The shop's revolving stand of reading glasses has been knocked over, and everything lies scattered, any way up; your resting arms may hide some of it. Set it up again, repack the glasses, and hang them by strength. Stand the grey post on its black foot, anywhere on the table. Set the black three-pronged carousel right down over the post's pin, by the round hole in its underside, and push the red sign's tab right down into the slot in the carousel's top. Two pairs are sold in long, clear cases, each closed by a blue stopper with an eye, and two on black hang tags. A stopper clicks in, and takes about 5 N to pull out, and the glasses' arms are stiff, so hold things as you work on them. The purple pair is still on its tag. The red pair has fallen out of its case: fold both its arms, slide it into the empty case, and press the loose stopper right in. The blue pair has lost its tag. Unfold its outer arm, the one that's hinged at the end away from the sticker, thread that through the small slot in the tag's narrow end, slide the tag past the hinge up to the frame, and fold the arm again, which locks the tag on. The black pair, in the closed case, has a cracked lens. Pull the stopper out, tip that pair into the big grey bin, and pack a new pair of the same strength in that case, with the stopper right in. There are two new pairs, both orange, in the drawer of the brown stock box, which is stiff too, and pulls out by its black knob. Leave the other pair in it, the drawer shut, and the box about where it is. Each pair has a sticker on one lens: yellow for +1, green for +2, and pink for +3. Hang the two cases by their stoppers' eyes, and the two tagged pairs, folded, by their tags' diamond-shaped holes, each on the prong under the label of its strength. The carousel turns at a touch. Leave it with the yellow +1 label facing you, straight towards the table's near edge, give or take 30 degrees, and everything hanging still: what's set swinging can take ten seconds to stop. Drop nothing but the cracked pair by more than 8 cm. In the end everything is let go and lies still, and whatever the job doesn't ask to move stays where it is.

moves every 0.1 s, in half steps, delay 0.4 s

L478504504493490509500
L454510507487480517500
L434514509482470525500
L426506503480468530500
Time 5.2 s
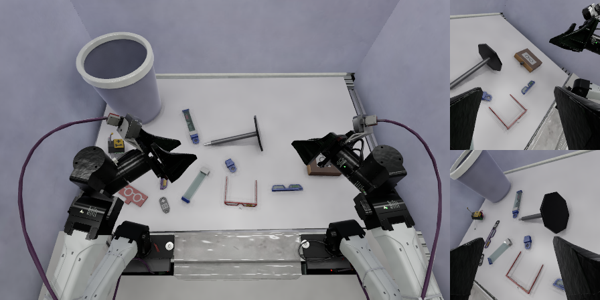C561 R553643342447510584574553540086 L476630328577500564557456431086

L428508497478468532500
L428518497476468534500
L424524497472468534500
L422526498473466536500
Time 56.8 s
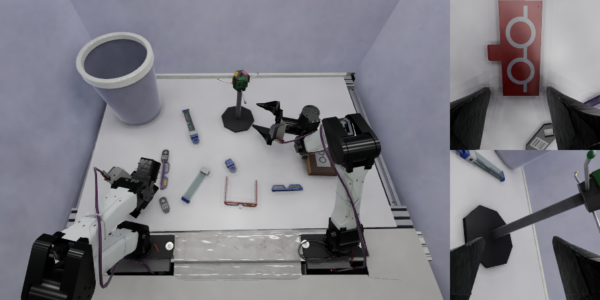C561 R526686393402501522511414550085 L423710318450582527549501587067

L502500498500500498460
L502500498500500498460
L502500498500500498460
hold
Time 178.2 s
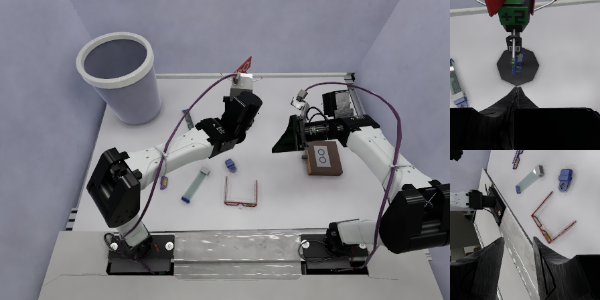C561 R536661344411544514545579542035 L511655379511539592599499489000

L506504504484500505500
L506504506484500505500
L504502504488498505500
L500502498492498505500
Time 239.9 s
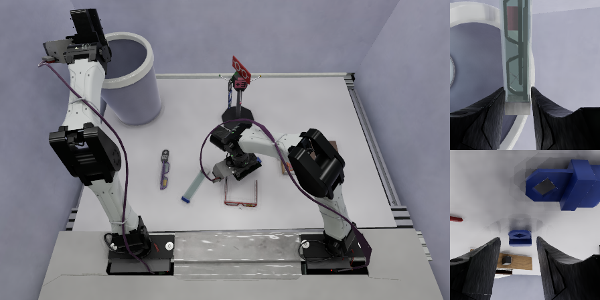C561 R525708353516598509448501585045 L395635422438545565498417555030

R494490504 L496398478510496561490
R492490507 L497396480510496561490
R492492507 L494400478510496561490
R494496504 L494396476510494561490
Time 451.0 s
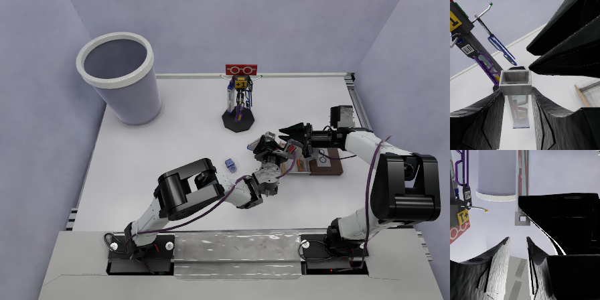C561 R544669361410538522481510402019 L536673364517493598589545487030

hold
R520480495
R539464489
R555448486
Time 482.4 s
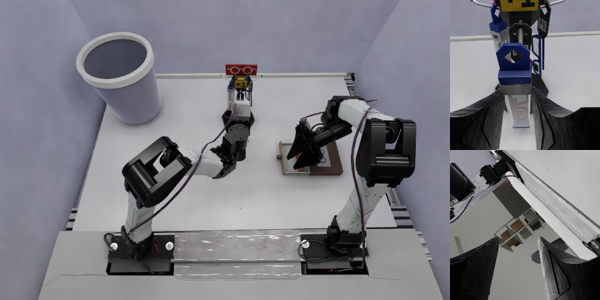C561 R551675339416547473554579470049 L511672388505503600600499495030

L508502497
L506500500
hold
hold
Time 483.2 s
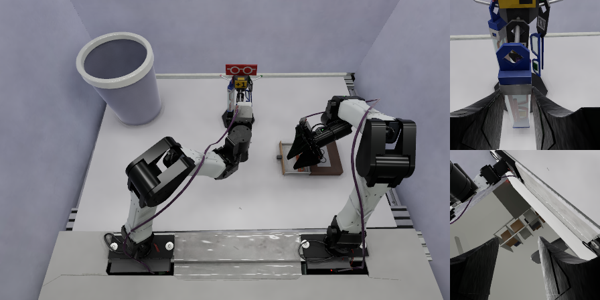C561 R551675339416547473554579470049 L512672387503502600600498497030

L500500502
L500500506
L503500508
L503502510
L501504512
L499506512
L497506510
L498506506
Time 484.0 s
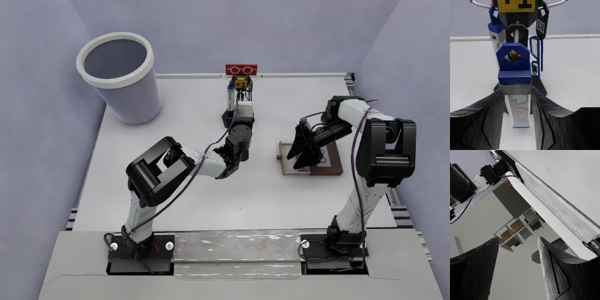C561 R551675339416547473554579470049 L512672388503502600600498497030

L496508504
L496508504
L496508504
L496508504
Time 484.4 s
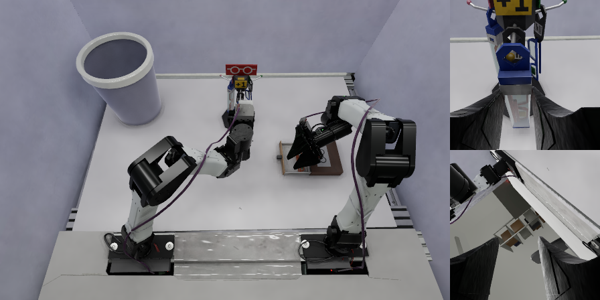C561 R551675339416547473554579470049 L513671389503501600600498497030

L496508504
L498508502
L498506502
hold
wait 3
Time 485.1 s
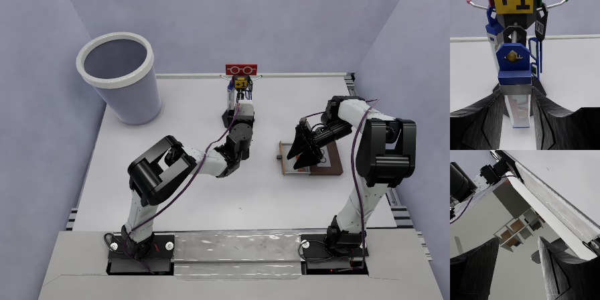C561 R551675339416547473554579470049 L512672389503502600600498497030

hold
L498500504
L498500506
L497500510
L497500512
L499502516
L501504520
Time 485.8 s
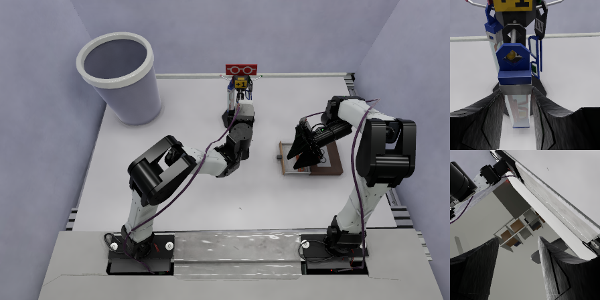C561 R551675339416547473554579470049 L512672389504503600600499496030

L503504520
L503506520
L503504518
L503502516
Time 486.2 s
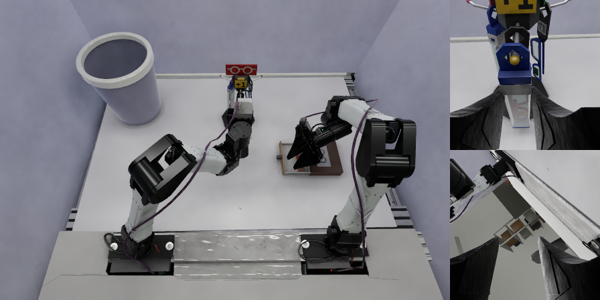C561 R551675339416547473554579470049 L512673392503502600600499497030

L503504510
L502506504
L502506500
hold
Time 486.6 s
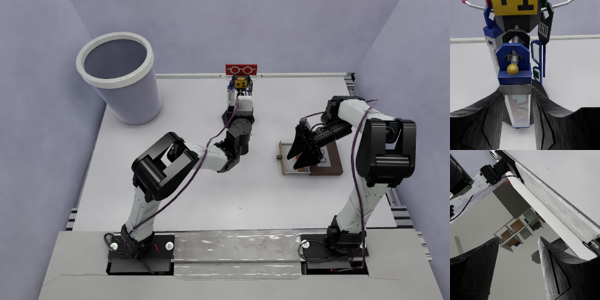C561 R551675339416547473554579470049 L512674395503503600600499497030

hold
hold
hold
L502498500502500498522
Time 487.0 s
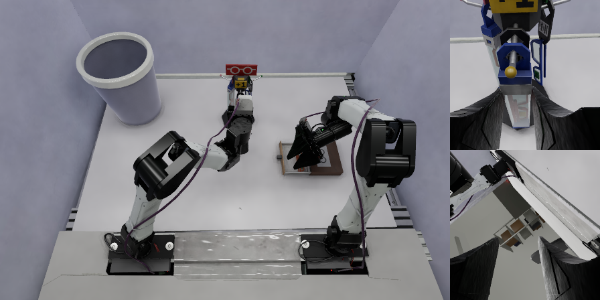C561 R551675339416547473554579470049 L512675395503503600600499497030

L502498500502500498522
L502498500502500498521
hold
hold
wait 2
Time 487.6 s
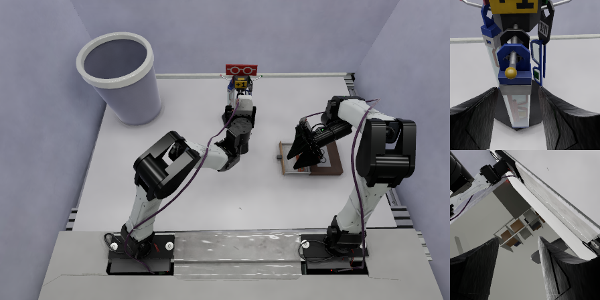C561 R551675339416547473554579470049 L512674396504502600600499497051

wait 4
R521510511509500487500 L498502474
R542518521516502473500 L496502448
R560528532525504460500 L495502424
R571532539533502452500 L491500404
R575534545536502447500 L500480414500508498500
R578536549536500445500 L503466432502516496500
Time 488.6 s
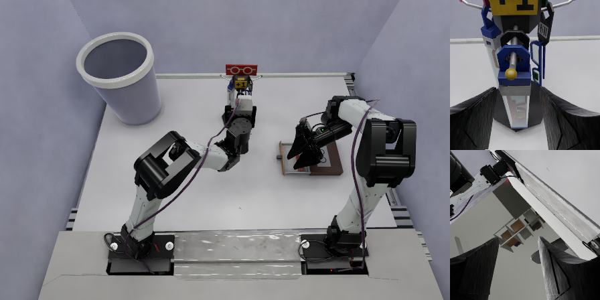C561 R552675339417549474555578470049 L512675395504502600600498496051

R582538554536502443500 L513472455500528496486
R584536556538502443500 L524490466498538500486
R585536560538502443500 L536506467494548504489
R587534560540504441500 L542514469492554507500
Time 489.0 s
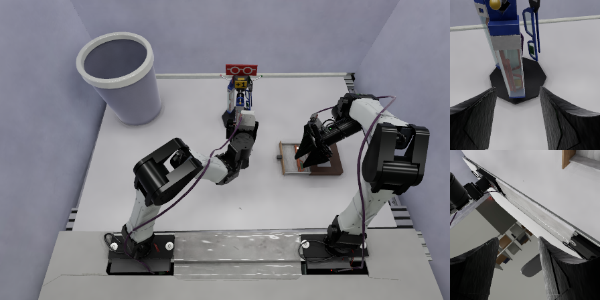C561 R560679342426565482567570477049 L514680383507506600600503493051

R587534560538504441500 L544512467493556509500
R588536558538504441500 L542508469493558509500
R590538556536506441500 L538508469491558511500
R592540555534506441500 L540512465491558513500
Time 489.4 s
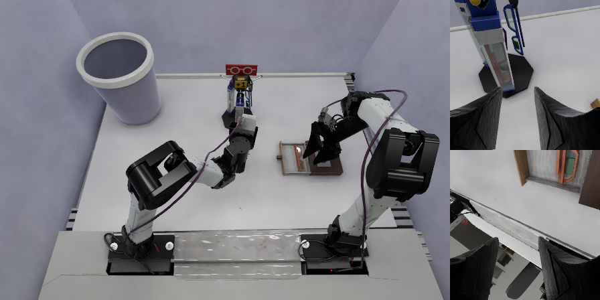C561 R570683347443582493582555485049 L518681379523508597597503476037

R595538559536506441500 L539516463491558513500
R595534563538506441500 L541518461491558513500
R597532563540506441500 L541518461491560513500
R597526567542506441500 L541518463491560513500
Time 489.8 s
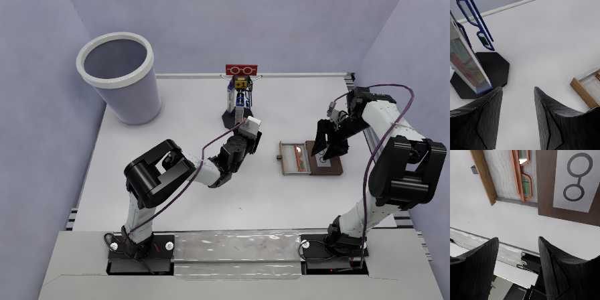C561 R582688352467594509594534491049 L526685376549514586586505450037

R577514561535506453500 L546518467491560513500
R556502554528504466500 L550518468491560511500
R539494545520500476500 L550528466489560513500
R529494534515500483500 L545542461487560517500
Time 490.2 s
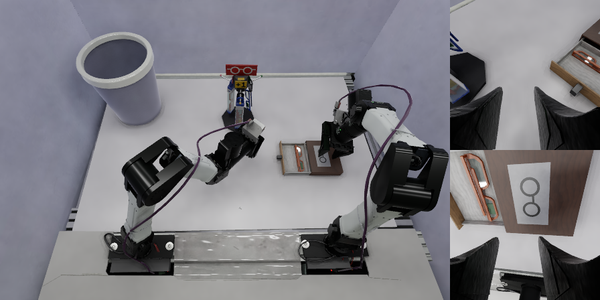C561 R590693356486597520598516492049 L531688372567520572572506431037

R522494526511498487500 L541546459485560517500
R520496525511498487500 L539544459485560517500
R518496521509498489500 L526534466489544513500
R511496515508498493500 L520532466489542513500
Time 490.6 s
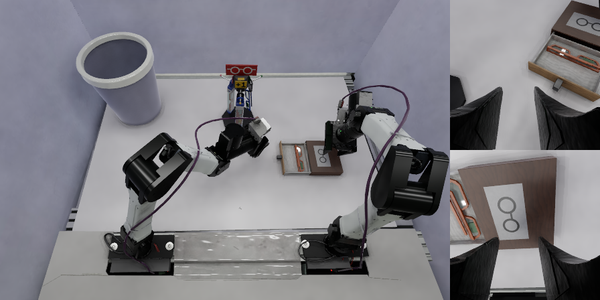C561 R596695359498596528599505491049 L538689370582524552552507415037

R507498508 L516532465489538513500
L518528471491538511500
L508522477491528509500
L502524478491524509500
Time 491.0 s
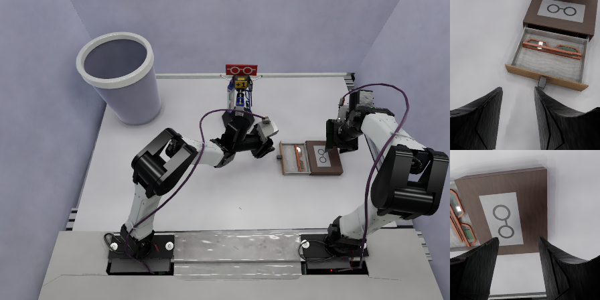C561 R598695362503595532600500491049 L545694366591531528528505404037

L502522478491522509500
L507520481493524509500
L507518481493524509500
L507520479491526509500
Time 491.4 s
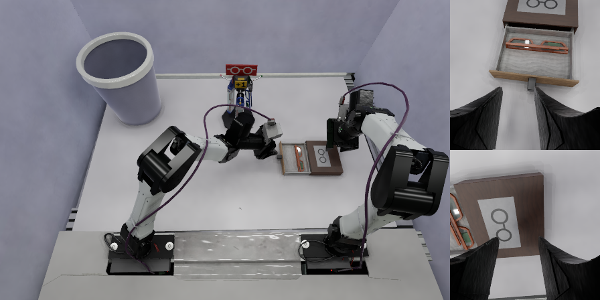C561 R599694363503594533600500492049 L548696364593534515515504401037

L501518480490520507500
L495516482490514507500
L491514485492510505500
L489510489492506505500
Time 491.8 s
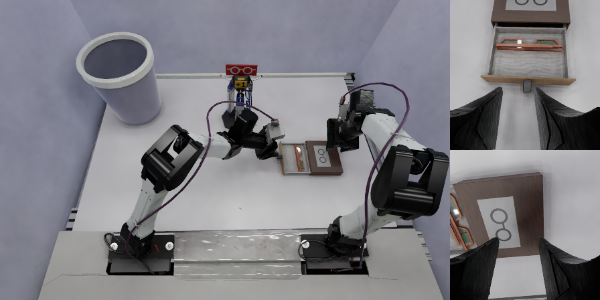C561 R599694363503594533600500492049 L551698363593537505505503400037

L491506493494506502500
L491506493494504502500
L494504494496504502500
L496504494
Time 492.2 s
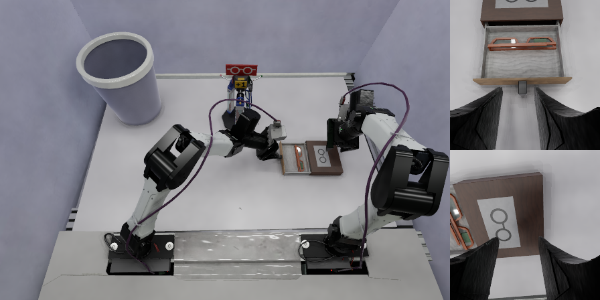C561 R599694363503594533600500492049 L551699362592538501500502400037

L500502496
hold
hold
hold
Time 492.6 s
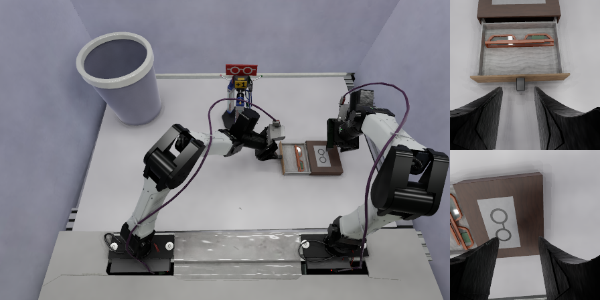C561 R599694363503594533600500492049 L550700361592539499499500400037

hold
hold
R498518500500500498500 L506514500502496500500
R498534500 L512524499502494498500
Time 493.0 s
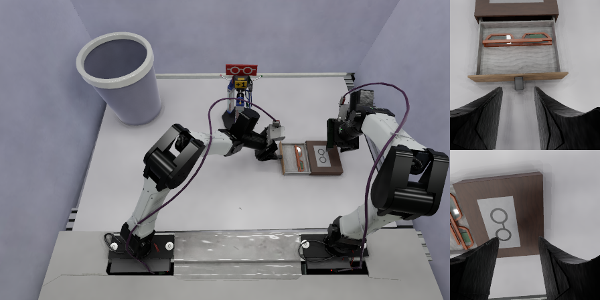C561 R599694363503594533600500492049 L550700361592539498498499400037

R498538502500498496500 L514528499502494498500
R499534512 L510530503504492498493
R499530520506496496500 L510526501502492500493
R499532520504498496500 L510520499502494498495
R499532516 L510518495
R501532516 L508514493
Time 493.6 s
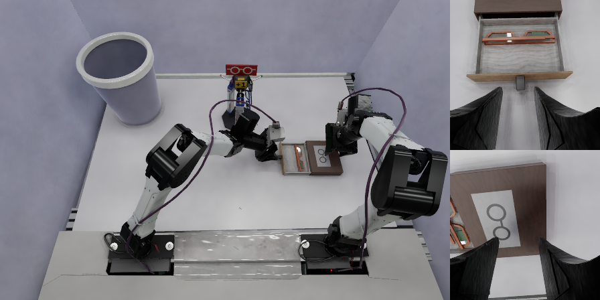C561 R599698360503595531600500492049 L551703362592539498498499400036

R501532514 L508508493
R501534512 L508504493
R499534512 L506504494
R499528512 L506506494
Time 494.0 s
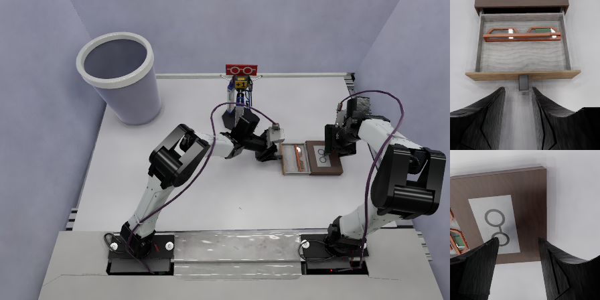C561 R599701361503595532600500492049 L551706362592539500500500400031

R499522514 L503506492
R499520512 L500508494
R499520512 L496510494
R499520512 L496508498
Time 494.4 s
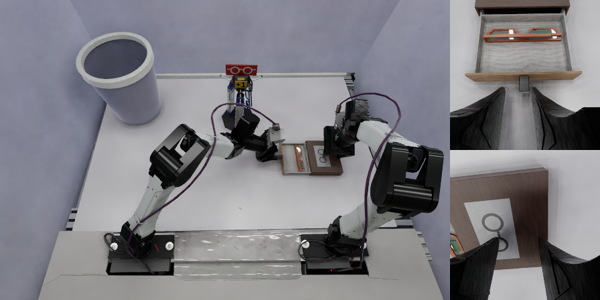C561 R599703361503595532600500492049 L552705363592538500500500400031

R501520512 L496504500
R501518512
R501518510
R501518510
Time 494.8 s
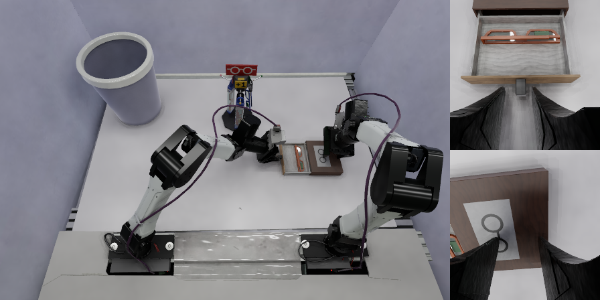C561 R599703361503595532600499492049 L552706362592538501501500400031

R501518510
R501518510
R501518510
R501518510
R501518510
R501518510
R501518510
R501518510 L500500500500500502469
R501518510 L500500500500500502469
R501518510 L500500500500500502480
R501518508 L498500500500500502489
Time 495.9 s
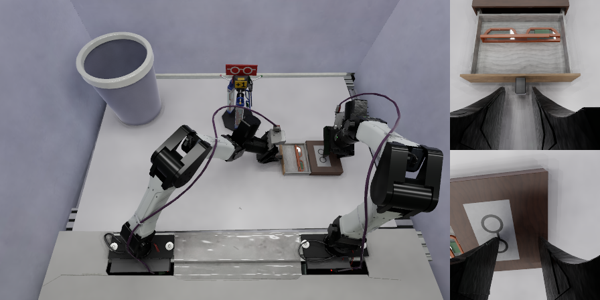C561 R599703361504595532600499492049 L552706362592538501501500400031

R501518508 L498500500500500502489
R501518508 L498500500500500502489
R501518508
R501518508
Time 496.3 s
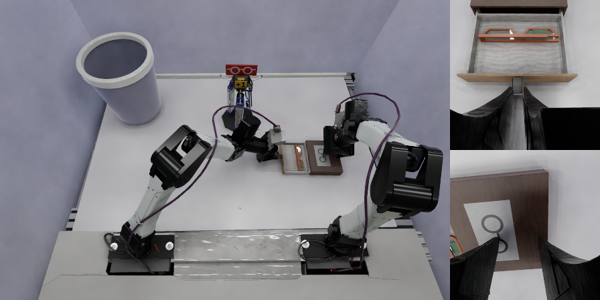C561 R599703361504594533600499492049 L552706361592538501501500400012

R501518508
R501518508
R501518508
R501518508
R501518508
R501518508
R501518508
R501518508
R501518508
R501518508
R501518508
R501518508 L518498501
R501518508 L536498501
R501518508 L552498502
R501518508 L568500501
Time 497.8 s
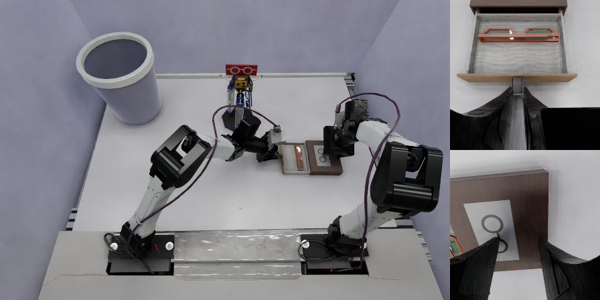C561 R599703361504594533600499492049 L552706361592539501501500400012

R501518508 L580500502502498494490
R500518506 L580500502501498492490
R500518506 L580500502499498492490
R500518506 L574500503499496492490
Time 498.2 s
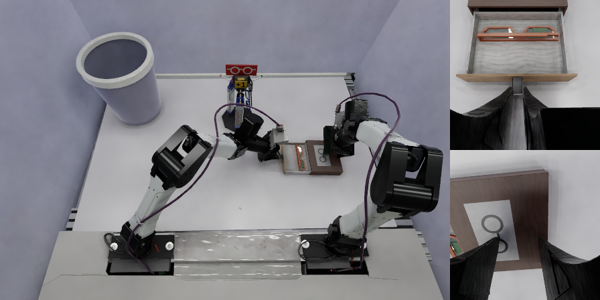C561 R599703362504594533600499492049 L554706361591541500500500400012

R500518506 L560500504501496492490
R500518506 L552502502501496492490
R500518506 L550500500501498492490
R500518506 L552500500499498492490
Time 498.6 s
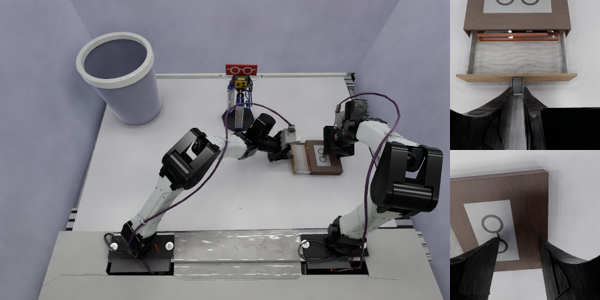C561 R599703362504594533600499492049 L564706362591542500500500400012

R500518506 L548502501499498492490
R500518506 L540502501499498492490
R500518506 L536502501499498492490
R500518506 L538502501499498492490
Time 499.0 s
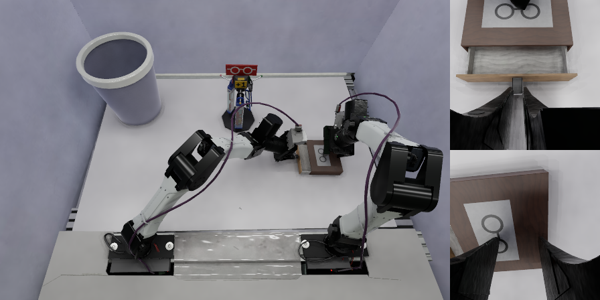C561 R599703362504594533600499492049 L569706362591542500500500400012

R498518504 L540502501501498492490
R498518504 L540502499501496492490
R500518504 L534502500501496492490
R500518504 L530502500501496492490
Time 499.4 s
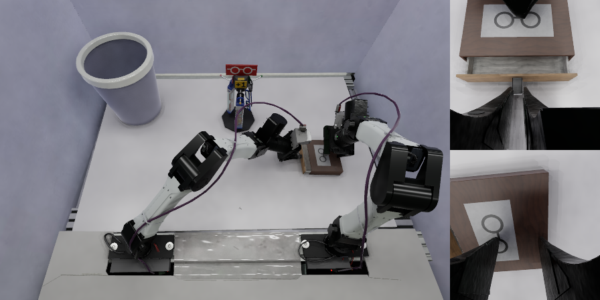C561 R599703362504594534600499492049 L572706362591542500499500400012

R500518504 L528502500501496492490
R498518504 L528502500501496492490
R498518504 L528502500501496492490
R498518504 L528502500501496492490
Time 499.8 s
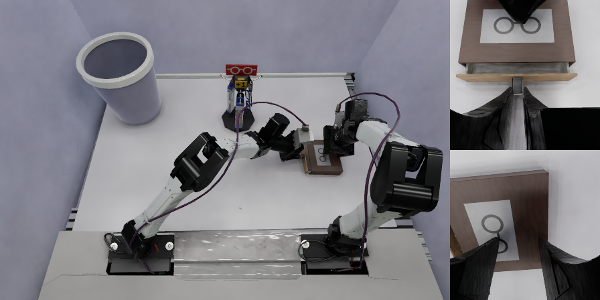C561 R599703362504594534600499492049 L574706362591542500499500400012

R500518502 L524502500501498492490
R498518502 L516502499502498494490
R498518500 L508502499
R498518500 L504502500
